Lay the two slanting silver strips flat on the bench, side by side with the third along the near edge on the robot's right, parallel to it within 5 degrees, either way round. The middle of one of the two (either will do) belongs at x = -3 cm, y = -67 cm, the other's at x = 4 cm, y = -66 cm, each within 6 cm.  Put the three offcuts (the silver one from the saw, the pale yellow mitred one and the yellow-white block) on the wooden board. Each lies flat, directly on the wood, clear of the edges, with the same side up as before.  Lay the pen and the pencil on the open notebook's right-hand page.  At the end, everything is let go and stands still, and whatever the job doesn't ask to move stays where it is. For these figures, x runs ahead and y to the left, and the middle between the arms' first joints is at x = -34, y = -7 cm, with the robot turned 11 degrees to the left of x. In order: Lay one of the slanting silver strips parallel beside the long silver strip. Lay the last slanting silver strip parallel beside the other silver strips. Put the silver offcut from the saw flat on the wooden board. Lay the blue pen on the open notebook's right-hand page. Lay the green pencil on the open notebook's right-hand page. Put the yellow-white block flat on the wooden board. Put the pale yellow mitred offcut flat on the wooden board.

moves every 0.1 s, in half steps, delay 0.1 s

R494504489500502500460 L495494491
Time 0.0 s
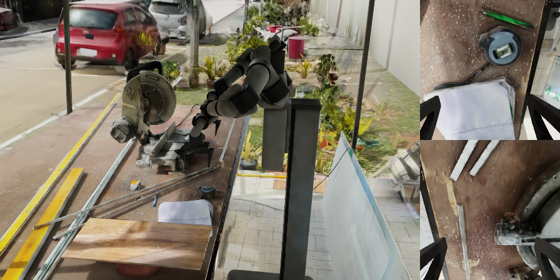C520 R495675746498600501401498513090e555588794 L487678656505600500599495488089e528589595

R495508477498504500460 L491490479
R490510469496504501460 L490486469498500500500
R490512471498506500476 L489486465
R492514473498506500491e466510487 L490486469498500498500e517464504
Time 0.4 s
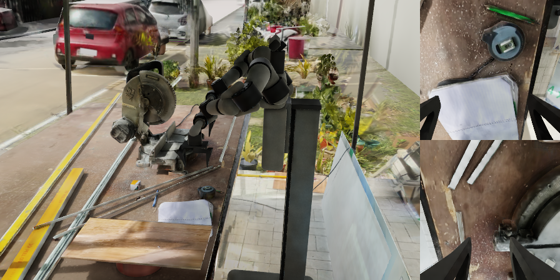C520 R493675742497600500401497515035e551591793 L485677654504600500599496486089e530586595

R492514469496504501500e468506486 L489486467e515462506
R488508473498504500500 L488484471498500502500
R491504481 L488488484
R491506481498504500500 L493494477
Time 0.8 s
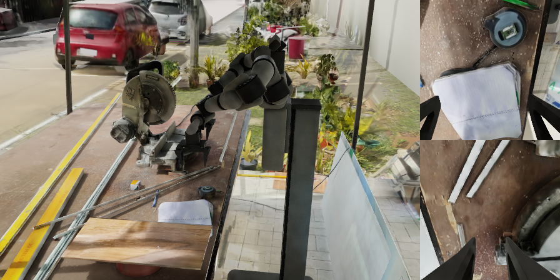C520 R492678737498600499402498519030e546594791 L483674650504600499599496484089e533581595

R489510479500506500500 L492492473498500500500
R490512471498506500500 L487486467
R494514469496506501500e474516485 L489486467e515476504
R490514473496506501500e474512485 L490486469496500501500e515476504
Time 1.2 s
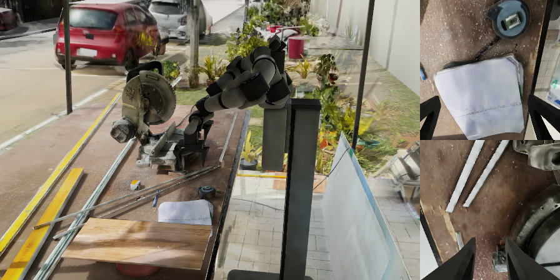C520 R489679732497600498403497523030e541598788 L481672645503600498599497484089e536579594

R487510476498506500500 L490484473
R488508473 L489484475
R493506479498504502500 L492490473
R497512478 L492490473498500498500
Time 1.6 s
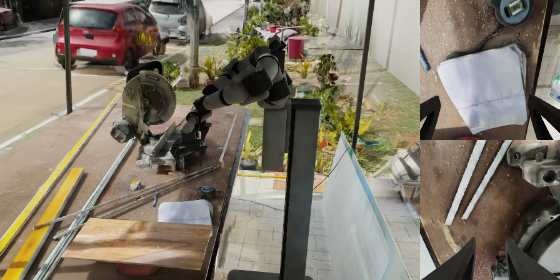C520 R486680727496600497404497526030e536601785 L479669641502600498598497483089e538575595

R492512475498506498500e477516483 L492488475
R490512469496506499500e475516481 L489484467
R486508474498506502500 L489484465496498501500
R484506474498506502500 L490486469498500500500
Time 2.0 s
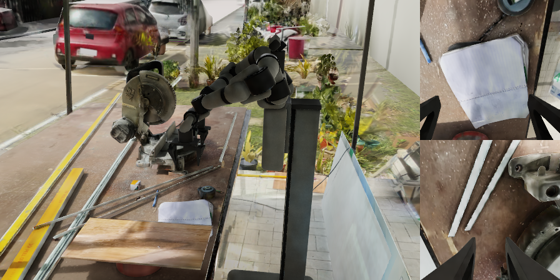C520 R485682723497600496405498530030e533604783 L477668637503600497598497481089e540574594

R492514471 L490486469
R492516473498506498500 L489484467498500500500
R493508481 L494490475
R495510478498504500500e486510486 L495488477
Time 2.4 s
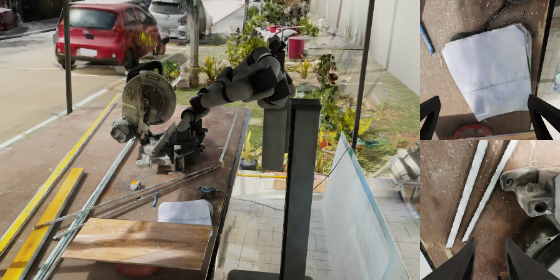C520 R481683718495600495406497534030e528610779 L474665632501600497598498480089e543573594

R493512479498506500500e483510482 L492486473498500500500
R488510473 L489484467
R488508469498504500500 L491486467496500499500
R486510472498506500500 L491486467
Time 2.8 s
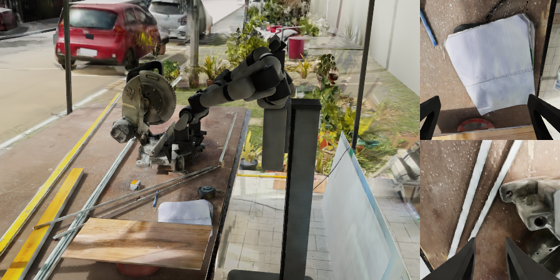C520 R479685714494600495407496537030e525613776 L472663628501600496598499478089e544572594

R492514471496506499500 L490484469
R494514473498506498500 L491484467498500500500
R495510480e488502484 L495490477
R493510479498504500500e486498484 L494490475
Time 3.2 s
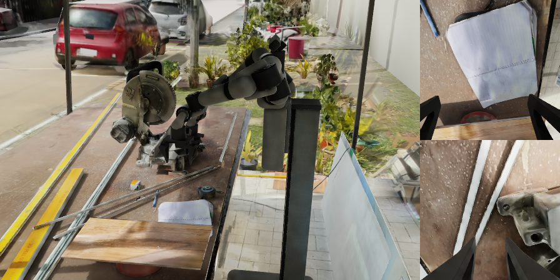C520 R477687709494600494409497541030e523618771 L470660624500600495597499477089e545571594

R485506478 L492486473
R484508472496504503500 L491484467498500500500
R486508470496506501500 L494486469
R490512473498506498500 L494486469
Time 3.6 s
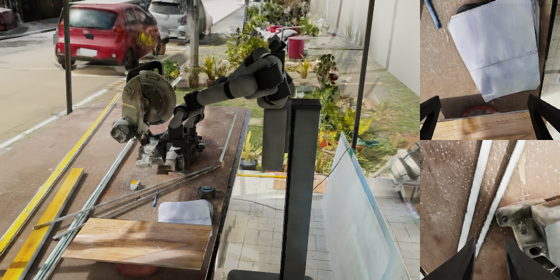C520 R474687705493599493410496543030e520619768 L468658620500600495597499476089e546570594

R494514473498504498500e487504476 L491484467496500501500
R488510471498504500500e485498476 L492484469
R487506482 L495490477
R489504477498502502500 L494488475
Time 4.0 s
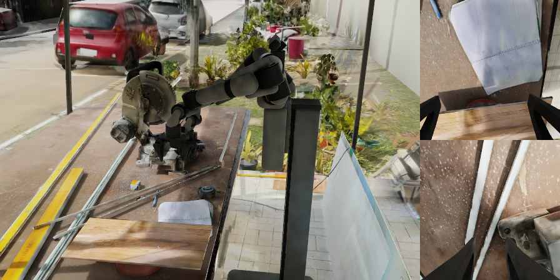C520 R472690700494600493412498547030e518621762 L466655615499600494597500475089e547570594

R489508475496504501500 L494488473498500498500
R488510471496506501500e487496478 L492484469
R488512473498506500500e485492476 L494486469498500498500
R484508474498504502500 L493486467
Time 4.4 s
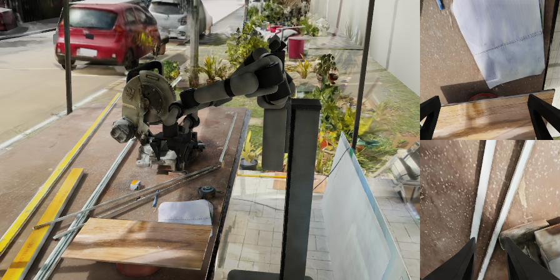C520 R470692696494599491414499550030e516622758 L463653611498600493596500473089e547569594

R482506470498504502500 L493488467498500500500
R486508470496504503500 L496488468
R491506479e492492483 L499492476
R493510481498504500500e489488481 L499494478
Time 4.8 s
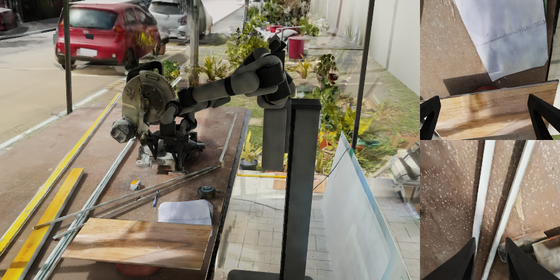C520 R466692691492599490415498553030e513622753 L461650606497600493596501472089e547569593

R485510482500506500500 L499494480498500498500
R482506470498506502500 L497492478
R483506468496506503500 L497492476
R488510469496504501500 L497494476
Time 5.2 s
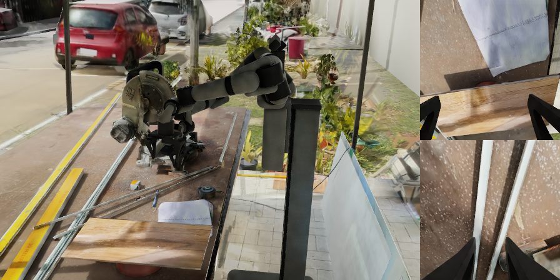C520 R463694687491599491417498556030e511621749 L460648603496600492596501472089e547569593

R488514471496504501500e490494473 L499494478498500498500
R484510472496506501500e490490471 L497494480
R491506481 L500494484
R489502477498504502500 L503498490
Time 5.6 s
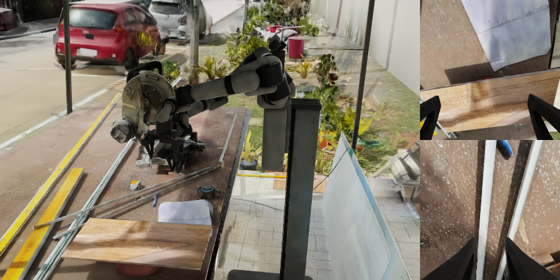C520 R461696682492599489419500559030e510621743 L458647600496600492596502471089e547569593

R487506478 L505502495
R487508476498504502500 L503502495
R489508475496504503500 L503502495
R491508477496504501500e495490478 L503500495
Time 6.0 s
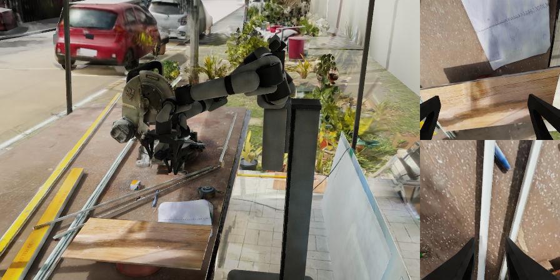C520 R458696679490599490420498561030e509621739 L458646599496600491596501472089e547569593

R491508481498504500500e493486479
R492504487
R492500485498502502500
R494504487
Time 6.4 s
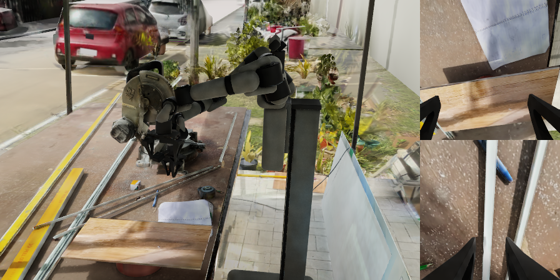C520 R457698676490599488422500563030e508620735 L459647599497600491596501472089e547569593

R494506489
R492504489498502502500
R494504487
R492504489498504500500
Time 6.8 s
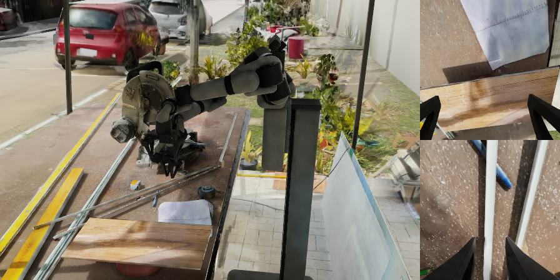C520 R455698674489599489423499564030e508619733 L459647599497600491596501472089e547569593

R494506489
R496506488e498490486
R498506486e498490488
R497504490498502500500
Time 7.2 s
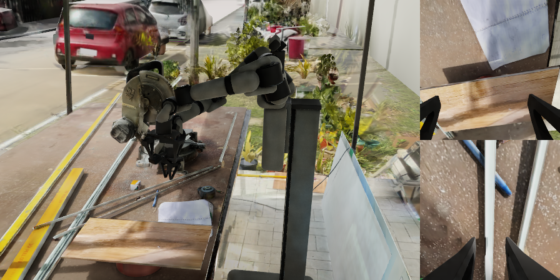C520 R454699672489599488424500565030e507619730 L459647599497600491596501472089e547569593

R494502487
R494504489
R492504489
R494504489498502502500
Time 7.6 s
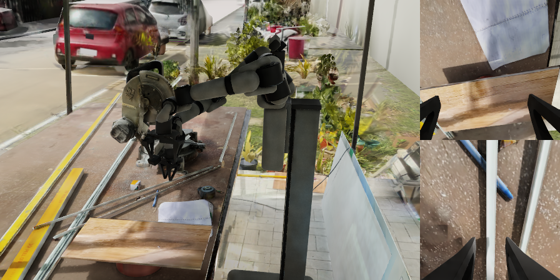C520 R454699671489599488425500566030e507618728 L459647599497600491596501472089e547569593

R497502490
R499502494
R500504498
hold
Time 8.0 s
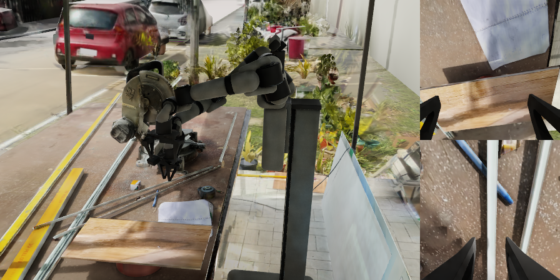C520 R453699669488599488425499566030e507618727 L459647599497600491596501472089e547569593

hold
hold
hold
hold
hold
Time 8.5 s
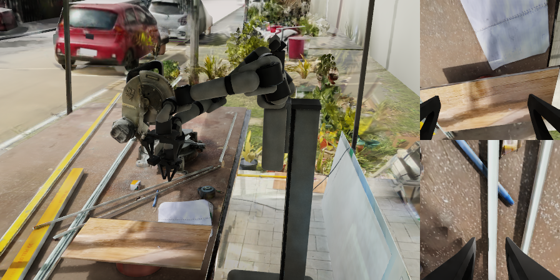C520 R453699669488599488425500566030e507618726 L459647599497600491596501472089e547569593

hold
R496520499
R494536497
R501538494
R505520489
R505516491
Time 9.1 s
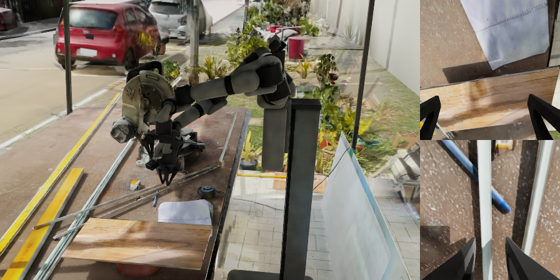C520 R451705670488598488426499568030e508619723 L459647599497600491596501472089e547569593

R503518494
R506522497
R506516497
R503512495
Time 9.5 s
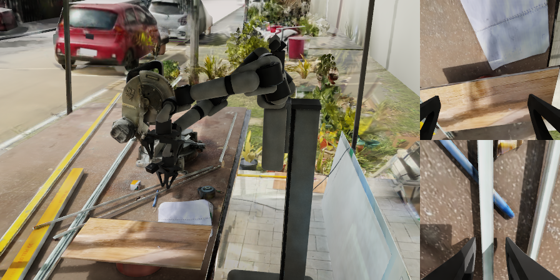C520 R451708669487598488426499567030e508620721 L459647599497600491596501472089e547569593

R503512495
R503514495
R505514495
R505510495
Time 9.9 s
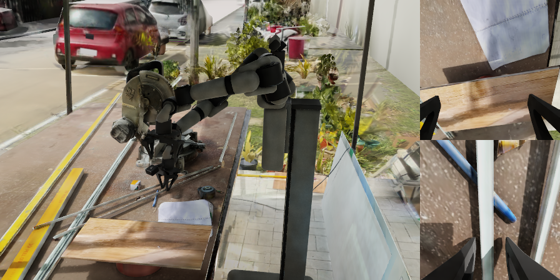C520 R451711669487598488426499567030e508620720 L459647599497600491596501472089e547569593

R503504495
R504500497
R504500497
hold
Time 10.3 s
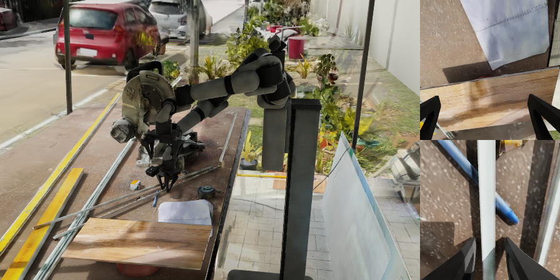C520 R451712669488598488426499567030e508620719 L459647599497600491596501472089e547569593

hold
hold
hold
R500498498500500498470
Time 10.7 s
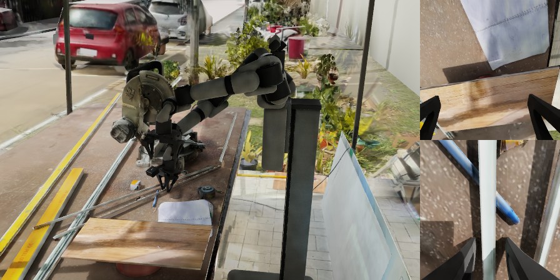C520 R451712669488599488426499567030e508620719 L459647599497600491596501472089e547569593

R500498498500500498470
R500498498500500500485
R500500500500500500489
R498500502500500500489
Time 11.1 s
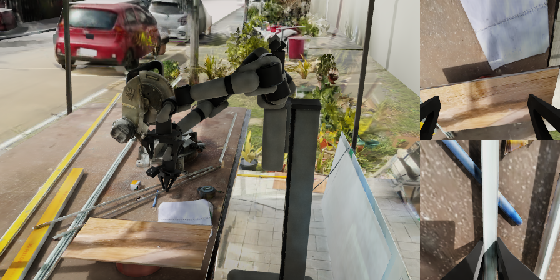C520 R452712668489599487426500567012e508620719 L459647599497600491596501472089e547569593

R498500502500500500489
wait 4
R505458505
R510414511
R511396533
R517406552
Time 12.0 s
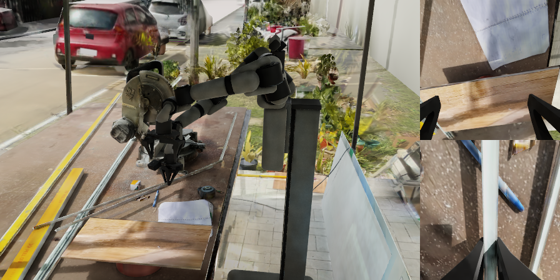C520 R455701668489598485425502566012e508619727 L459647599497600491596501472089e547569593

R526440571504498501490
R530464573504494499490
R532476568502492500490e508456576
R532484568502492502490e512448571
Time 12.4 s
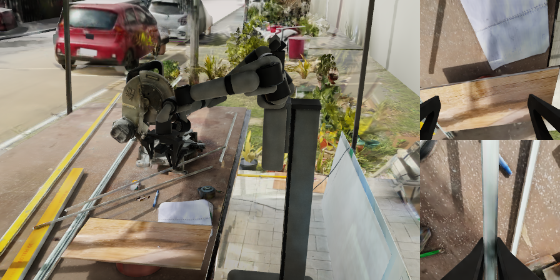C520 R459690677490598485423502564012e508618742 L459647599497600491596501472089e547569593

R530486569500494502490
R532490568502494500490
R537496566502494500490
R537496564500492502490e528452559
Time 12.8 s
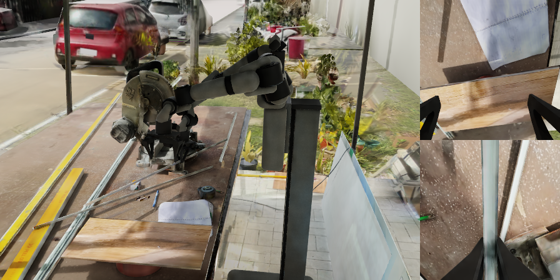C520 R467687690491599486419500559012e512610755 L459647599497600491596501472089e547569593

R535496564500492502490e530446554
R528490571502494502490
R527490567500494502490
R533494566500492502490
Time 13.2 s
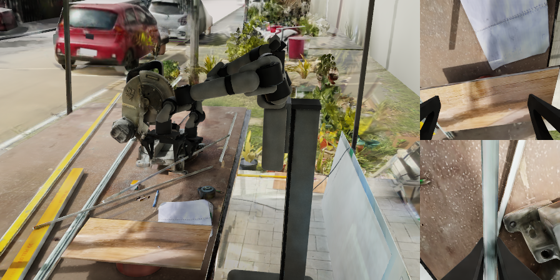C520 R476687704491599486416500554012e519601768 L459647599497600491596501472089e547569593

R538498567500492500490
R533494566500494502490
R531494566500494502490
R533496564500492500490
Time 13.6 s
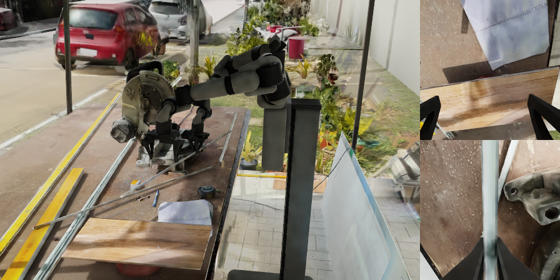C520 R483687717492599485412500548012e528594777 L459647599497600491596501472089e547569593

R533496566500494500490
R531494564500494502490
R533494564500494502490
R533494566500492502490
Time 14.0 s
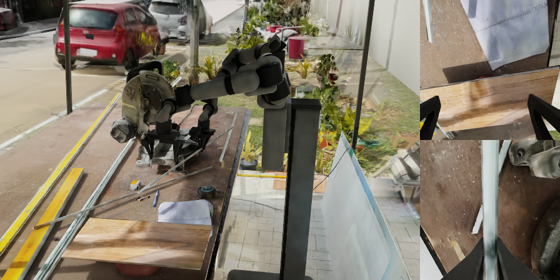C520 R490687728493599485410501544012e537587783 L459647599497600491596501472089e547569593

R531494566500494500490
R531494564500494500490
R529494565500494502490
R533496562500494502490
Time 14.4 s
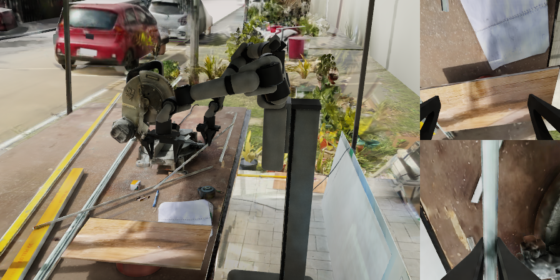C520 R498687743495599485407501538012e549580787 L459647599497600491596501472089e547569593

R531496564500494502490
R531496564500492502490
R529498567500494502490
R530500569500496500490
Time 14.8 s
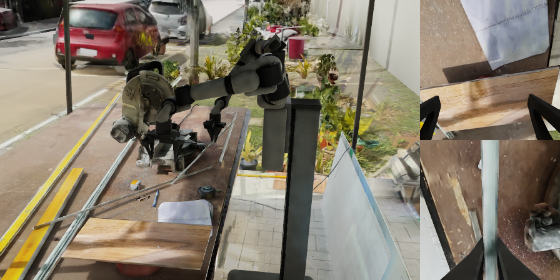C520 R505687755495599484405500532012e561575789 L459647599497600491596501472089e547569593

R530500573502496500490
R530500571502494502490
R528502569500494502490e547496504
R528504571500494500490
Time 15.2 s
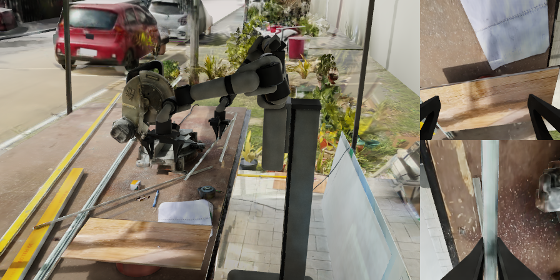C520 R511687768496599485404500526012e570572789 L459647599497600491596501472089e547569593

R532508570500496498490
R534510570502496498490
R534510568500496500490
R535512566500496500490
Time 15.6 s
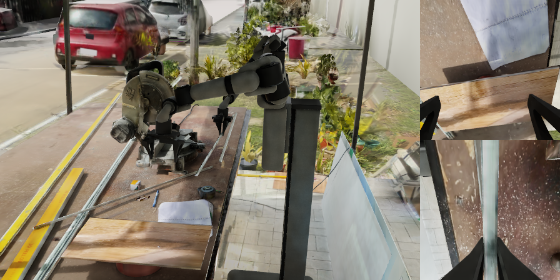C520 R515688782495599485402499522012e576572789 L459647599497600491596501472089e547569593

R534514570
R532514568500498498490
R532514568
R523512567
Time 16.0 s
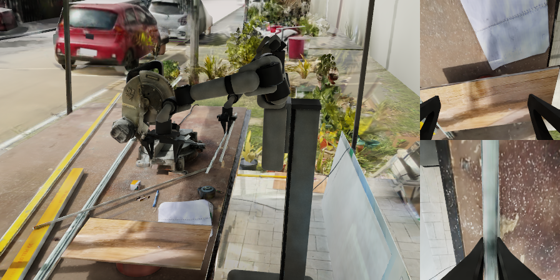C520 R522691796497599485402500519012e577572789 L459647599497600491596501472089e547569593

R521514568500498500490
R521516568
R519518568500498502490
R515520563
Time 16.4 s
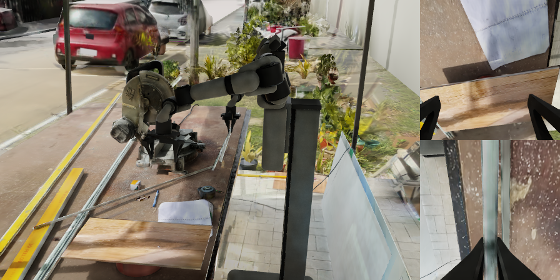C520 R528693810498599485402501519012e575575791 L459647599497600491596501472089e547569593

R517520562500496500490
R519522562
R516526560
R516530558498496500490
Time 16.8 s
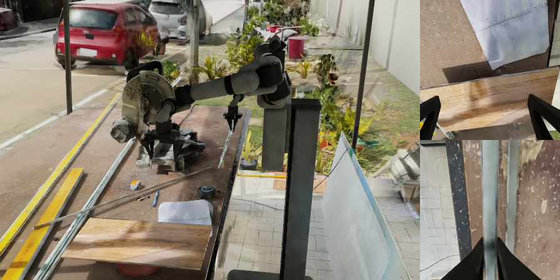C520 R531697824498599485401500517012e569580793 L459647599497600491596501472089e547569593

R514538544
R508540529
R506540515
R501524510
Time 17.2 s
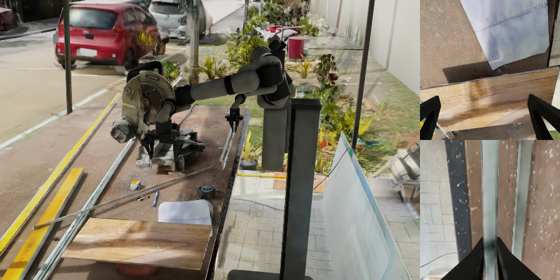C520 R534702833499599485401501515012e563589794 L459647599497600491596501472089e547569593

R499520506
R497520505
R496522503
R498520500
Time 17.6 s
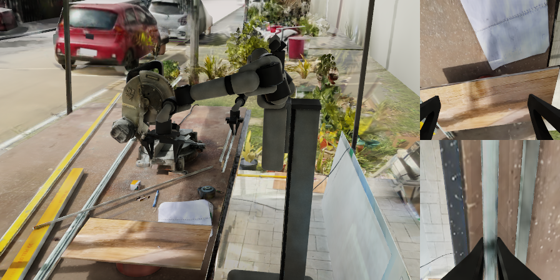C520 R535707835499599485401501515012e560594794 L459647599497600491596501472089e547569593

R496514503
R496512503
R496512501
R496512501
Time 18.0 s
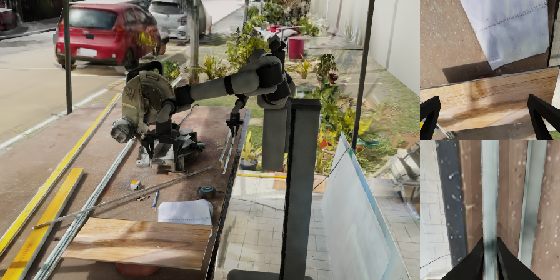C520 R535710836499599485401501515012e558598794 L459647599497600491596500472089e547569593

R496510501
R496506501
R496502499
R494500499
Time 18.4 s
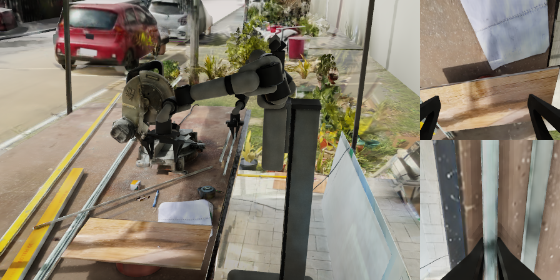C520 R535712836499599485401501515012e557600794 L459647599497600491596500472089e547569593

R494500499
R494500499
hold
hold
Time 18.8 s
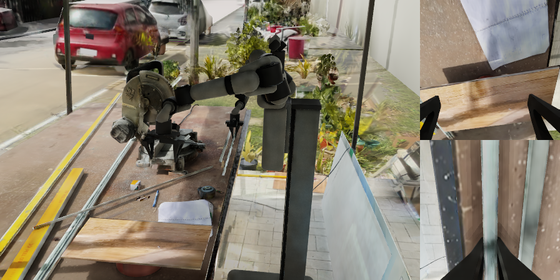C520 R534712836498599484401501515012e557600794 L459647599497600491596500472089e547569593

hold
R500500500500500502519
R500500500500500502519
R504500499500500500516
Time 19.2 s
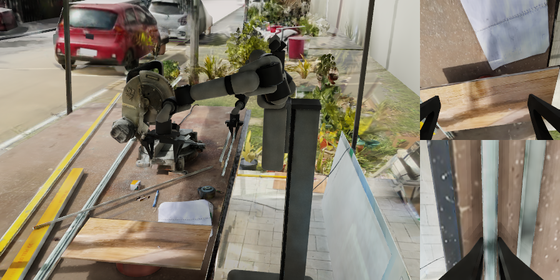C520 R534712836497599485401499515021e557600794 L459647599497600491596500472089e547569593

hold
hold
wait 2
R500490500
R500480500
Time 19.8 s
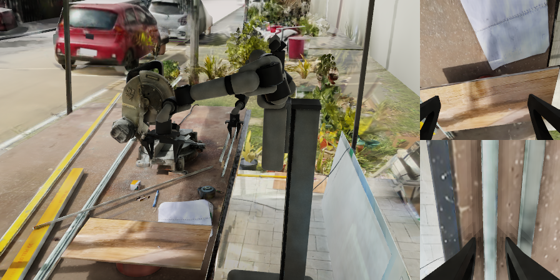C520 R534712836497599484401499515030e557600794 L459647599497600491596500472089e547569593

R502472502
R497466506
R495468495506502499500
R496472482510502499500
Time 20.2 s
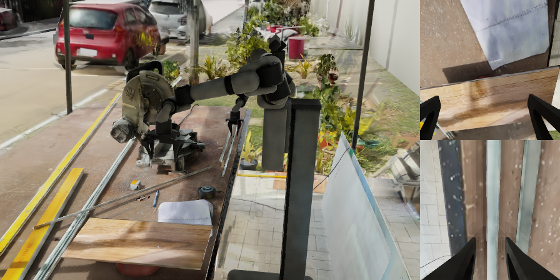C520 R534708836497599484401500514030e559596794 L459647599497600491596500472089e547569593

R488480459518500498500
R483488448528500498500
R482492456520500499500
R479490469516500502500
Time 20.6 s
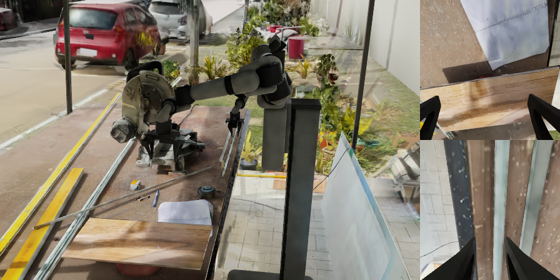C520 R534706825501600497401502514030e566584793 L459647599497600491596500472089e547569593

R489492475522502499500
R494498471512500500500
R491506477508498501500
R492510487512500500500
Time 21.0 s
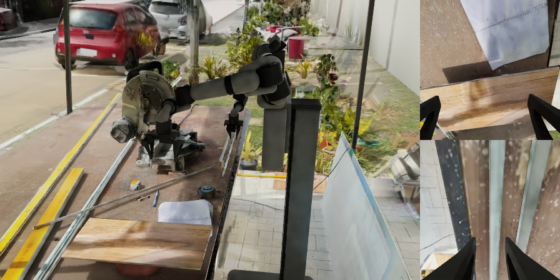C520 R532706820502600508401500515030e568581792 L459647599497600491596500472089e547569593

R495514477510500499500
R493516481
R493514493
R498514500
